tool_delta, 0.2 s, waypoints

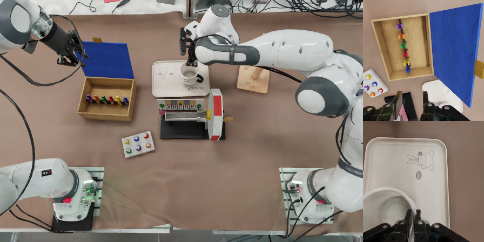R 25 932 628, -30 95 2, -3 -3 100, 6. L -382 701 490, 29 96 1, 17 -6 98, 32. Camera 1046, -1 95 32, 100 1 0

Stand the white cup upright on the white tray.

R506493508501504503494 L500500500500500500501
